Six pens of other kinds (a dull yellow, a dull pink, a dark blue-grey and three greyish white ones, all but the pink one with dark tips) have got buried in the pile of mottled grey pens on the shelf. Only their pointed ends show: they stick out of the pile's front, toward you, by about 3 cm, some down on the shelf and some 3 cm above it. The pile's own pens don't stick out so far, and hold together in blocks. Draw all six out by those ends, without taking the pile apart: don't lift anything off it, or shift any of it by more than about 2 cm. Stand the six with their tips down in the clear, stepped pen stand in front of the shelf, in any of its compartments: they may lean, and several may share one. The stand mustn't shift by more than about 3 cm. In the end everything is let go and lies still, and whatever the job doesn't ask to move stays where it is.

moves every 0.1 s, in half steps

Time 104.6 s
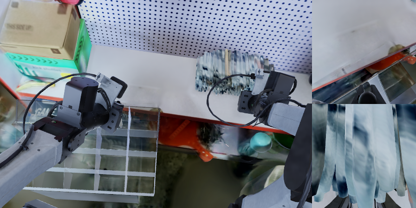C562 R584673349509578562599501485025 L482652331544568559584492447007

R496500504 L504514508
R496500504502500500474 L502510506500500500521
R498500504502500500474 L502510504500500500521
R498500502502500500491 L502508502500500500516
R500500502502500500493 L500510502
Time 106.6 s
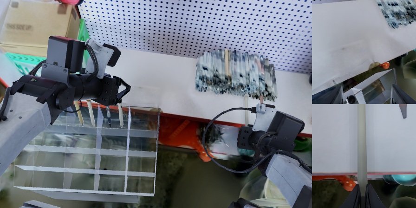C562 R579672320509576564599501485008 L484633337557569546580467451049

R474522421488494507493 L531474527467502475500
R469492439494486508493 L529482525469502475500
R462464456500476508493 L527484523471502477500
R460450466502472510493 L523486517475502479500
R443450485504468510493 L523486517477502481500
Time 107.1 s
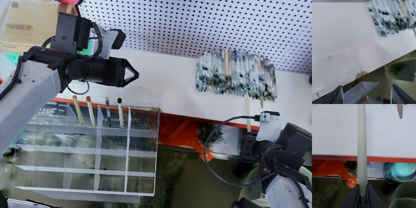C562 R577666315506572569600501491008 L489631344564568536576452456049

R430456499505466512493 L525488519477502481500
R422464506505468512493 L523488521477500481500
R419468514509468512493 L523492521477500481500
R419470522511472512493 L523492521477500481500
R423472528513476511493 L523492521477502481500
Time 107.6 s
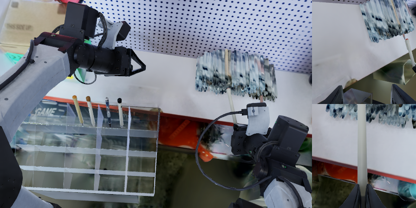C562 R563657319487566574599504513008 L494631350571564528570440462049

R426472535516478509493 L525494521477502481500
R428474543518478509493 L527496521477502479500
R432478543520480507493 L525496517477500481500
R434482545520482505493 L527498517477500481500
R434484545522482505493 L531498519477502479500
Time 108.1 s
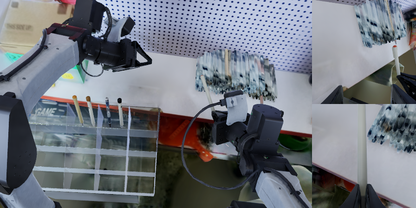C562 R548654327472558577595507530008 L498633355576561522565430469049

R438486543522484505493 L533496519479502481500
R438486547524484505493 L537500514479502479500
R436486549524482505493 L539500512481502479500
R438486547524482505493 L541498510483504479500
R444480547526484505493 L547502510487504485500
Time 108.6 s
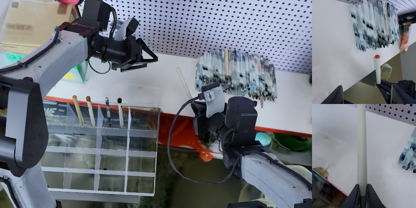C562 R532656336458549577589506545008 L503637359582556516558421480049

R450472546528486505493 L548502508493504488500
R456466544526486505493 L544502506496504492500
R462466540524488505493 L538500506498502492500
R467468532520490505493 L530500507498502494500
R471476523514490503493 L524500509
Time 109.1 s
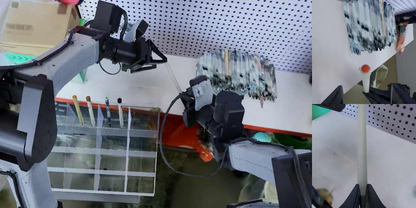C562 R525654342451539578585502553008 L510639359583553514555419481049

R483482513510494502493 L524502507
R490484508506496502493 L522504507
R496490502 L522504507
R498496500 L522502507
L522502509
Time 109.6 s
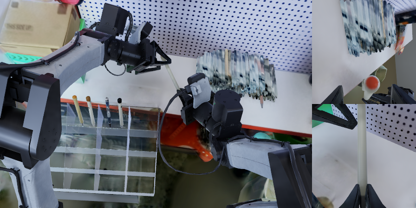C562 R523652344450535579584500554008 L513641360584553513554418481049

L518502507
L512500507
L506498508
L504498508
L504498508
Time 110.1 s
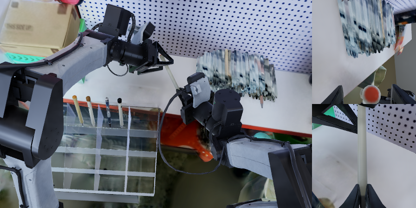C562 R523652344448535578584501555008 L515641360584552513553418481049

L504498506
L504498506
hold
hold
L500504496
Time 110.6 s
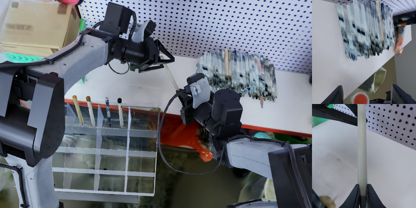C562 R523652343448536578584501555008 L515640361585552513553418480049

R500496502 L498504496
R500496502 L498504496
R500496502 L498504496
hold
hold
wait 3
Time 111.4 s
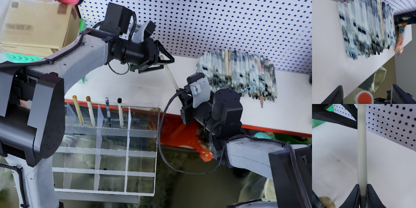C562 R523652344448535578584501555008 L515641361584552513554418481049

L500500500500500500460
L500500500500500500460
L500500500500500500470
L500500498500500498490
L500500498500500498493
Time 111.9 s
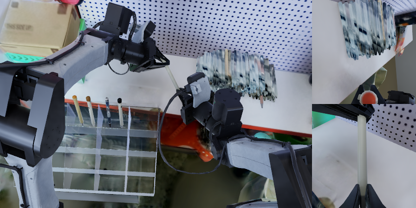C562 R523652344449535578584501555008 L515641361584553513554418481008

L500500498500500498493
L500498498500500500493
R502500498500500500519
R502500496500500500519
R515492477500500500515 L494490508
R526484459 L487482521
R550490448492508498500 L485464515510502508493
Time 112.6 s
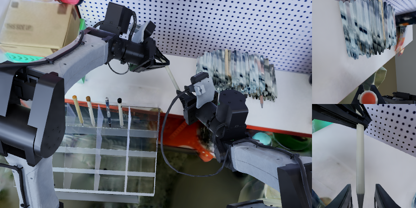C562 R525647342449532580585500553025 L515640361584553513555418481008

R568508447480516495500 L486448509521502515493
R566530453472516495500 L484448501525500519493
R572548457466518494500 L479442487531500525493
R576558460462520494500 L475424479537498526493
R570556463464518496500 L477424475539500526493
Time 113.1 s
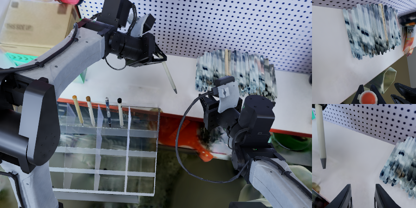C562 R540645337462539584591502541025 L512636361578559518562426474008

R571544469468518495500 L472440465537500528493
R571534473470520495500 L466460462535500530493
R567526479474518497500 L464476462529498531493
R569526479474518497500 L464476462533498531493
R573530479472518497500 L464472462535498530493
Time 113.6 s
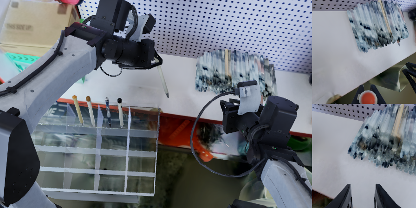C562 R556649334477552582597505524025 L508629353569566528571441462008

R567528481474516497500 L464472464535498528493
R567530483474516497500 L464470468539498528493
R569534483472518497500 L462474468541498528493
R565532483474518497500 L465476472539498528493
R571532485474520497500 L465476474541498528493
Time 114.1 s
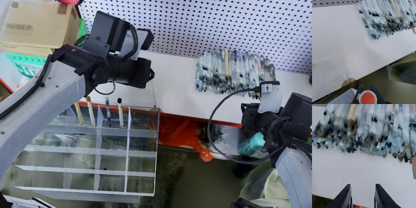C562 R573652332492564577600505506025 L502628341557572540580462453007

R575534487474522497500 L465474476543496528493
R574534489476520497500 L465478478541496526493
R568534491476520497500 L467482477537496522493
R558534493478518497500 L469484481535496518493
R552532496480516497500 L473490481529496517493
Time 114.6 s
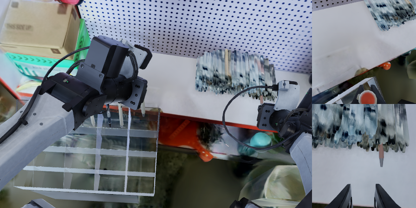C562 R588656332504572569600503491025 L498630332548572550583481447007

R544530496482514497500 L477486487527496513493
R536526494486512499500 L482480495524496509493
R522526501488506499500 L486478503520496505493
R512526503492504500500 L490474508518498503493
R506526508494502500500 L495474512516498503493
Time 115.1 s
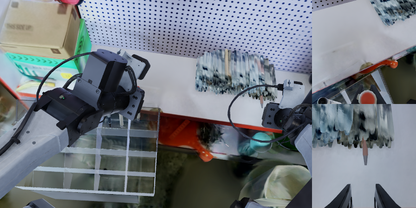C562 R593659332509577564599501485025 L495631329545571554584488447008

R505522512 L497476512514498501493
R507518514 L496476510512498501493
R505518518 L496476510512498501493
R503514516 L496478508510498502493
R501508514 L498482506508498500493
